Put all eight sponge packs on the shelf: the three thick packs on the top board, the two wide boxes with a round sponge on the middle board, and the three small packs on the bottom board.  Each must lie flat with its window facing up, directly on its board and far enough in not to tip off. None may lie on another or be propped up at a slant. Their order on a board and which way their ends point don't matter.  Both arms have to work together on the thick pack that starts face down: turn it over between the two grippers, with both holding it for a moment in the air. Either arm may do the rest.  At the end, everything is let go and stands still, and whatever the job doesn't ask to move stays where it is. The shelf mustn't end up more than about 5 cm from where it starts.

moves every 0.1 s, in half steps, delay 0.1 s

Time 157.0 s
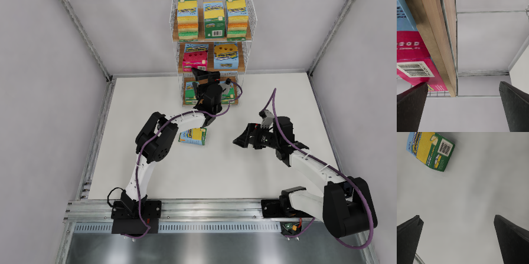C561 R537711354432549555572561534085 L492679420477501597497600498085

R426476538547460493500 L501458432500506496500
R428470537549460493500 L488456408501506492500
R439472526543466494500 L481460414501502490500
R443476522539468494500 L452460439500500480500
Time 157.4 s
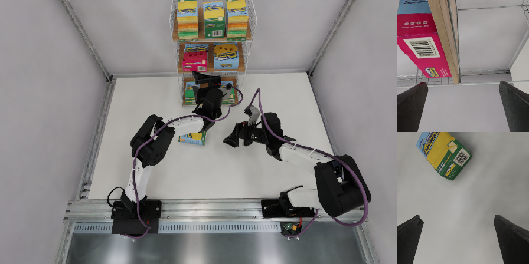C561 R527710360425543550566551555085 L492676410481503598496600496085

R446478520535468496500 L429468464499500474500
R444480520535466496500 L408478476493500471500
R442484516535466494500 L401480487491502469500
R442486514535466494500 L402482494489504467500
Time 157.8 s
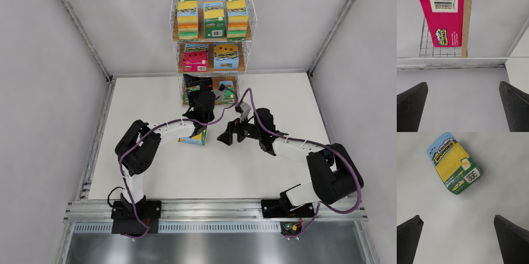C561 R520708364419538545559542569085 L480671406479506598508600496085

R442488512535466494500 L410490492487508466500
R457490507526474497500 L447504490488510477500
R457496507526474497500 L449508491486512476500
R455502507527472495500 L445510492486512476500
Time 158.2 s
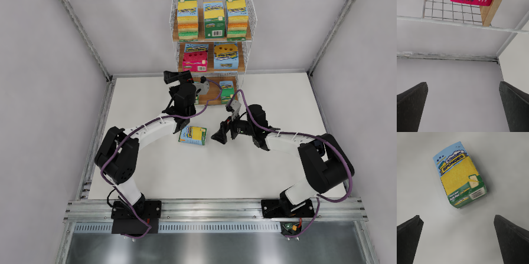C561 R514708367415535539551532580085 L466667406479511597521597494085

R444506512529468495500 L429510490485512472500
R455504505525474495500 L443502490488508477500
R457506504526472497500 L443498490489508475500
R455508503527470495500 L445504490487510474500
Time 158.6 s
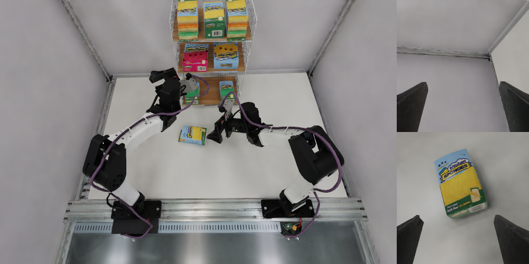C561 R508710369412534533542523588085 L454666406481517597532594490085

R449510509529468495500 L441508490485512474500
R455510503525474497500 L447506488488510477500
R462510498523476496500 L457506485490510479500
R466508496520478498500 L471512487490512481500
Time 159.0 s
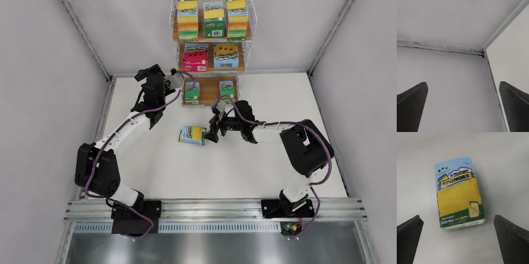C561 R502712372410534527533514593085 L443664406484522596541590486085

R466508500518480498500 L479516490488512483500
R468508499516480498500 L477512490490510485500
R472506495514482498500 L479508490492508485500
R477504493512484499500 L489500489495508487500
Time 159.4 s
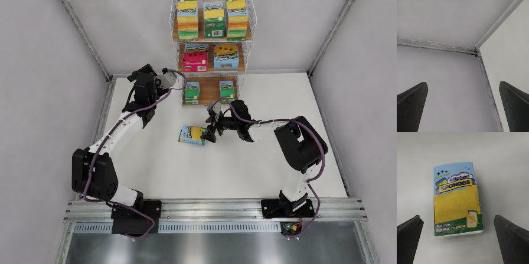C561 R499714374408533523527508596085 L438666405488528595546587481085

R479504492510486499500 L493496489497508488500
R479508492508486499500 L493492489497506488500
R479506492510486499500 L491490491499506488500
R479506492510486499500 L489490491499506488500
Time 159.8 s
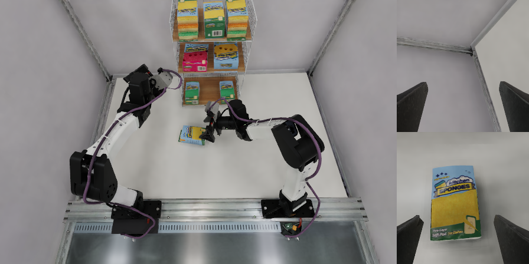C561 R497715375408533521524504597085 L436667405490530595549584478085

R483502490508488499500 L495486493501506490500
R485500488506490499500 L503484492503504492500
R487500489504492500500 L509484493503504494500
R487500487502492500500 L509484493503504494500
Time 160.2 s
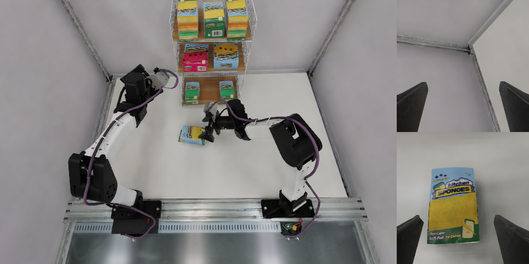C561 R496715375408532520522502598085 L434668405491531594550583477085

R489502487502492500500 L505484494503504494500
R491502489502494498500 L505482494505504494500
R495502493 L505482494505502494500
L504484496
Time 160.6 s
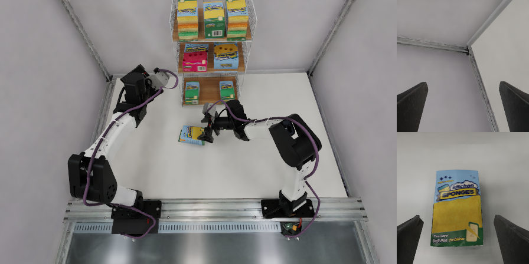C561 R495715373407532518519501598085 L434667404493531595551583477085

L504492498
R502504498
R502504498
R502504498
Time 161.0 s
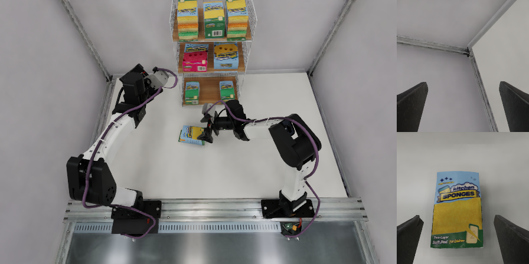C561 R494715373407532518519500598085 L434666404493530595553582478085

hold
hold
hold
hold
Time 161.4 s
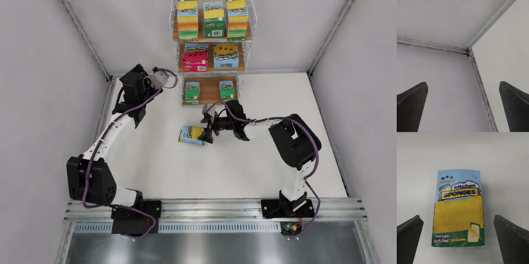C561 R495715373407533517519501598085 L434666404493530595553582478085

hold
hold
hold
hold
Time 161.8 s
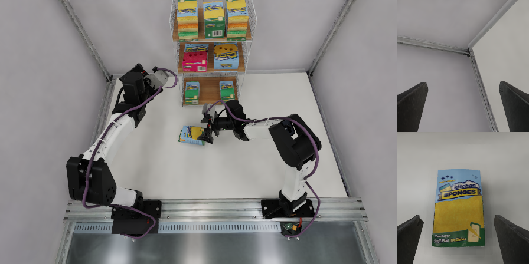C561 R495715373407533517519501598085 L434665404493530595553582478085

hold
R504522500
R506542499
R508558499
R509552495
R511546495
R508532499
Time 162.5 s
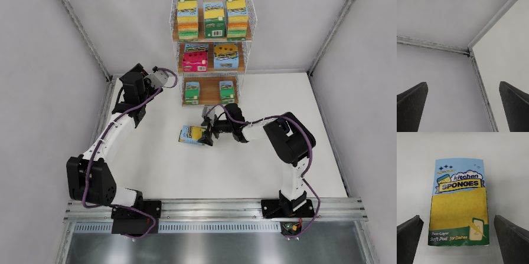C561 R495722373407534517519503598085 L434665404493530595553582478085

R506530501
R508534497
R511532495
R511530495
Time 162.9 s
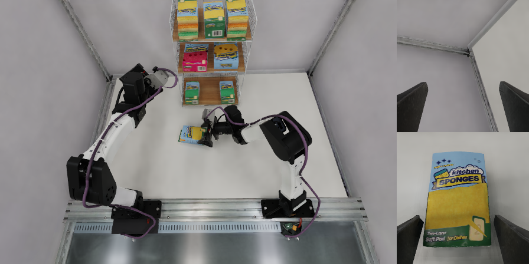C561 R494726373407533517519502598085 L434666404493530595553582478085

R508528497
R508528497
R510524497
R511518495
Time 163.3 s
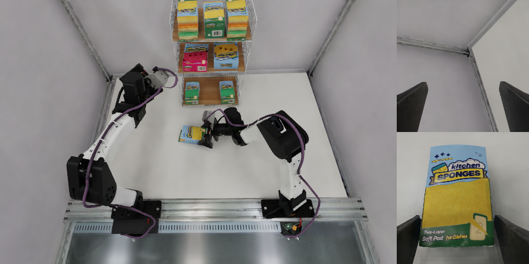C561 R494728373407533517519501598085 L434666404493530595553582478085

R511512495
R511512495
R511512495
R511514495
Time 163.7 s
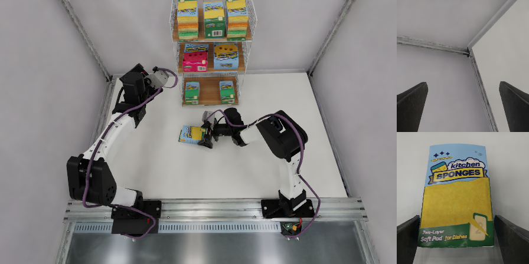C561 R494728373407532517519501598085 L434666404493530595553582478085

R509512495
R506508497
hold
hold
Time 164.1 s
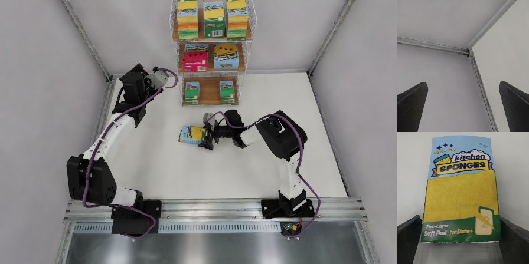C561 R495730372407533517519501598085 L434666404493530595553582478085

hold
hold
hold
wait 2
R500500500500498500460
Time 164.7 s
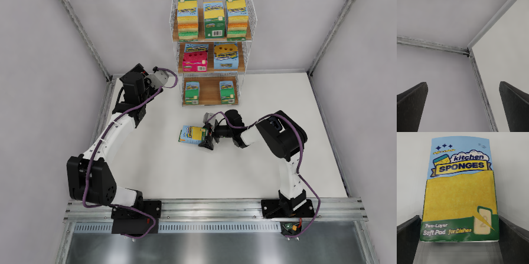C561 R495730372407533517518501598085 L434666404493530595553582478085

R500500500500500500460
R500500500500500500460
R500500500498500500460
R498500500498500500460
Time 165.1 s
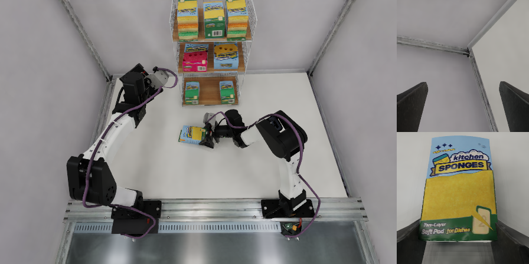C561 R495730372407532517518501598068 L434666404493530595553582478085

R498500500498500500460
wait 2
R500458502500504500490
R502416504500508500490
R507406513500524500490
R511404527502540502490
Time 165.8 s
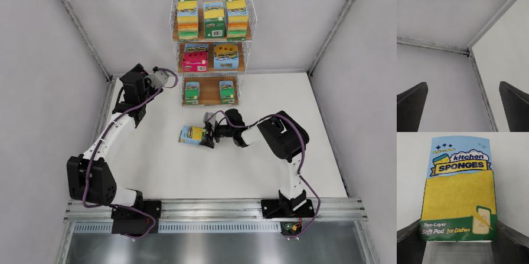C561 R496725372408533518520501598068 L434666404493530595553582478085

R515428534502552502490
R517464528496558500490
R519476528496562500490
R518464536502564502490
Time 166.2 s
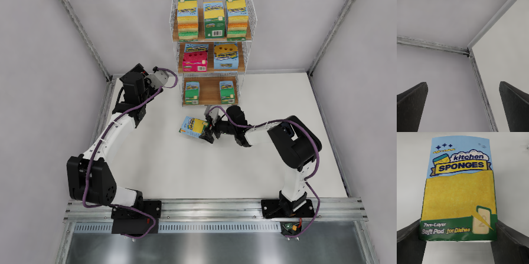C561 R498720375414536537540502592068 L434666404493530595553582478085

R519446544508566505490
R521436548511568507490
R523434549511568507490
R525440547509568507490
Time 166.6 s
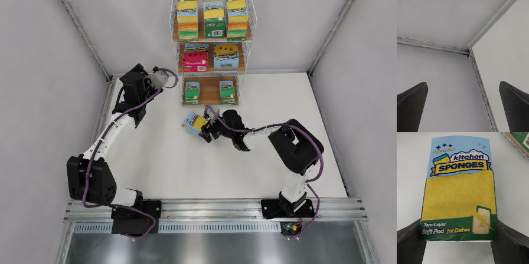C561 R500717378427538557562500578068 L434666404493530595553582478085

R527442545509570507490
R529440545509570507490
R527434545509570509490
R527426549511570509490
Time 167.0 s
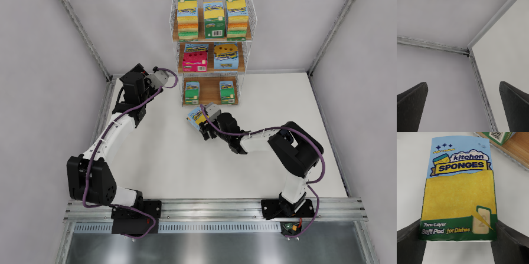C561 R503716381446539574580498559068 L434666404493530595553582478085

R529426547511570509490
R532430544511570509490
R534438540509572507490
R534448536508572505490
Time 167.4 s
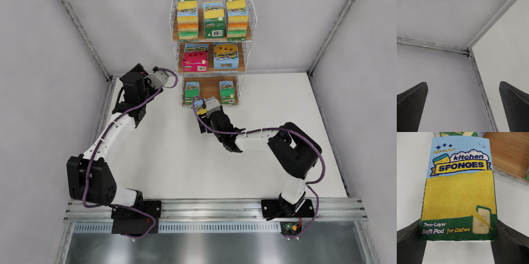C561 R505709386467535588593498536068 L434666404493530595553582478085

R537458532506572503490
R539470528504570500490
R538480518504554500490
R531484509504540500490
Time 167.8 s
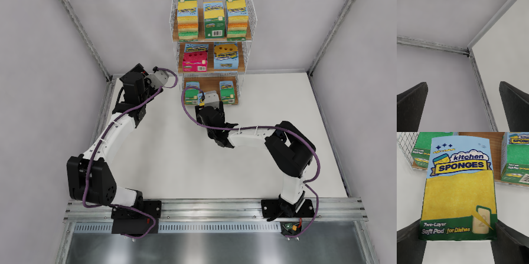C561 R507704391491534594599498510068 L434666404493530595553582478085

R526486501504526500490
R516484500504518500490
R508480501506514503490
R506478503508514503490
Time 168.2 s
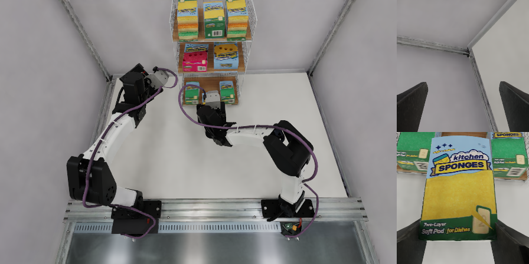C561 R510705390498535594600497504068 L434666404493530595553582478085

R504480502508512503490
R504486502506508503490
R506494503
R504498502
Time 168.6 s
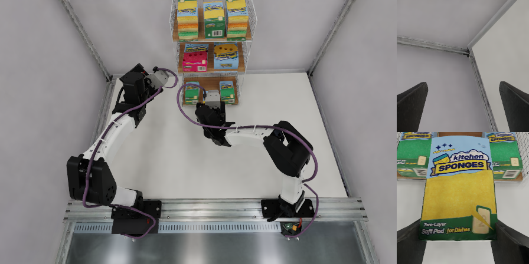C561 R510703391502532595600498499068 L434666404493530595553582478085

hold
hold
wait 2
R498528504
R495558506
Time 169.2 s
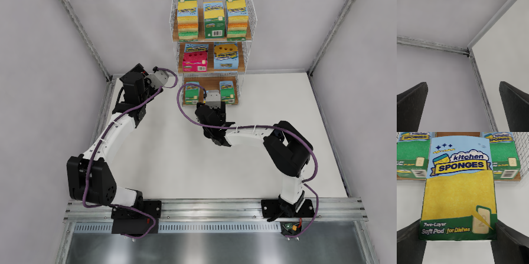C561 R510703391502532595600499498068 L434666404493530595553582478085

R497574506
R500592516
R503592528
R501566532
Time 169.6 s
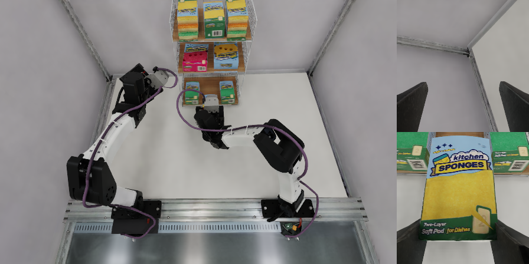C561 R508715392503532595600498498068 L434666404493530595553582478085

R502542553
R498514572
R493496588506496505490
R492496596504494502490
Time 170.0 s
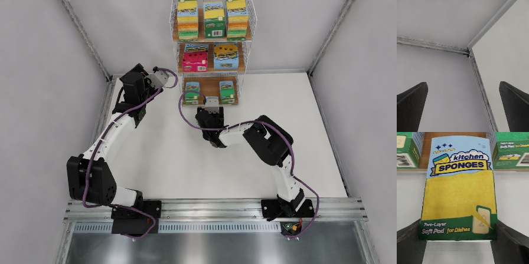C561 R510721402505532595600499495068 L434666404493530595553582478085

R492504590502492498490
R491512582498490496490
R492512553496490496490
R494518542494490495490
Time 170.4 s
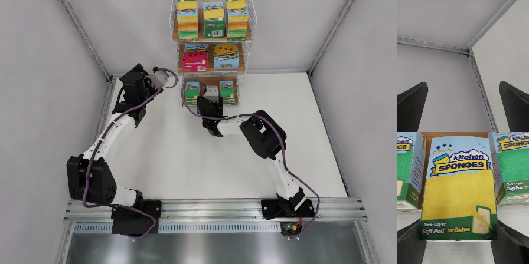C561 R510721415505529595600502494068 L434666404493530595553582478085

R496520534495490493490
R496522538495490493490
R497524530495490493490
R499522524493490493490
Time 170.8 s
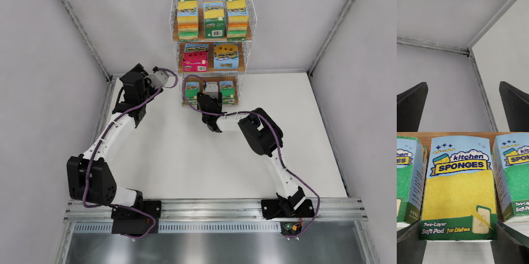C561 R509722421504529595600502495067 L434666404493530595553582478085

R500518522495492493490
R498516520495492493490
R496516520495492493490
R498520518495492493490
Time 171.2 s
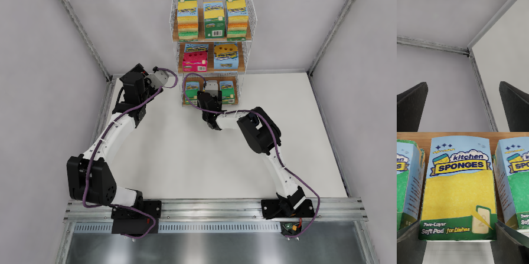C561 R509723424504530595600501495067 L434666404493530595553582478085

R500520518495492493490
R501518512494492495490
R501514508494492495490
R500510504496492496490
